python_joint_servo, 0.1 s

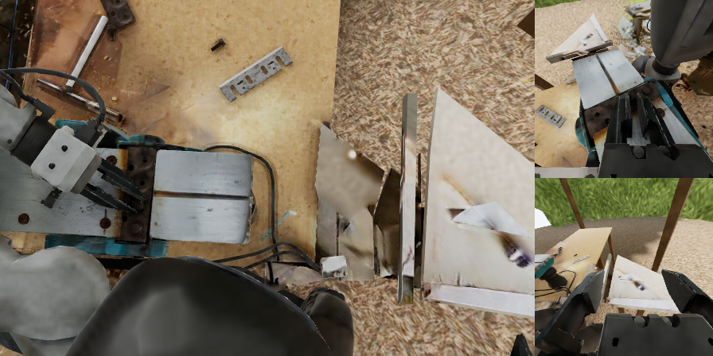R joints 16 -16 -72 -40 24 48 81, 167 -275 231, 88 40 -26, 40 -91 -4, 80. L joints -74 110 -126 -4 -51 -59 -57, 105 177 158, -7 -88 -48, -100 8 1, 11. Camera 108 10 761, 14 7 -99, 45 -89 0
right.servo_j([0.276, -0.274, -1.251, -0.696, 0.415, 0.835, 1.415])
right.gripper.move(0.080)
left.servo_j([-1.290, 1.928, -2.205, -0.074, -0.895, -1.034, -0.996])
left.gripper.move(0.011)

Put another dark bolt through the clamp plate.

left.servo_j([-1.284, 1.911, -2.211, -0.060, -0.888, -1.044, -0.981])
left.gripper.move(0.000)
